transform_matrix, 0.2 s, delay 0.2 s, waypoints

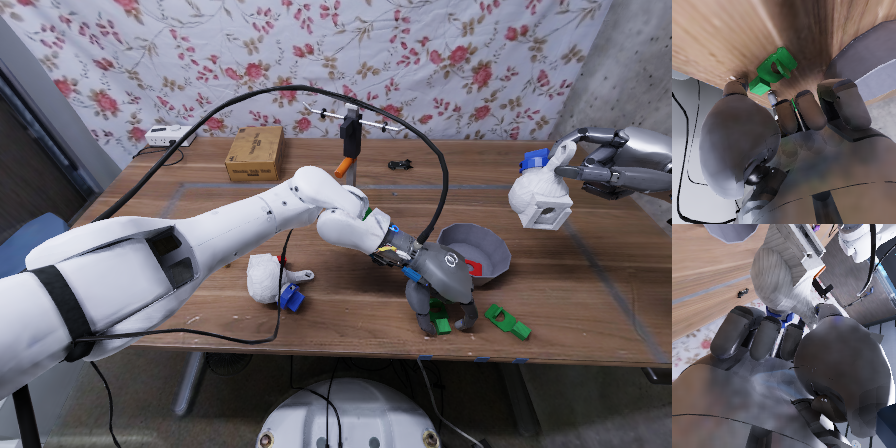R 484 -307 276, 14 95 -28, -99 14 -1, 20, tips -38 -146 234, -38 -176 234, -13 -138 139, 5 -143 129, 24 -148 124. L 348 -167 14, -20 -11 -97, 16 -98 7, 38, tips -59 144 226, -57 191 226, -25 148 130, -6 152 122, 12 163 111. Camera 111 24 538, 69 1 -73, 0 -100 -1
right matrix: -0.035 -0.990 0.140 0.484 -0.283 0.144 0.948 -0.307 -0.959 -0.007 -0.285 0.276; gripper: 0.020; thumb: -0.038 -0.146 0.234; index: -0.038 -0.176 0.234; middle: -0.013 -0.138 0.139; ring: 0.005 -0.143 0.129; little: 0.024 -0.148 0.124
left matrix: 0.966 0.165 -0.200 0.348 0.146 -0.984 -0.107 -0.167 -0.214 0.074 -0.974 0.014; gripper: 0.038; thumb: -0.059 0.144 0.226; index: -0.057 0.191 0.226; middle: -0.025 0.148 0.130; ring: -0.006 0.152 0.122; little: 0.012 0.163 0.111

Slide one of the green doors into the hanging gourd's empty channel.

right matrix: -0.034 -0.990 0.140 0.484 -0.283 0.144 0.948 -0.307 -0.958 -0.007 -0.285 0.276; gripper: 0.000
left matrix: 0.965 0.166 -0.201 0.347 0.148 -0.983 -0.104 -0.166 -0.215 0.071 -0.974 0.012; gripper: 0.000; thumb: -0.054 0.154 0.223; index: -0.054 0.182 0.224
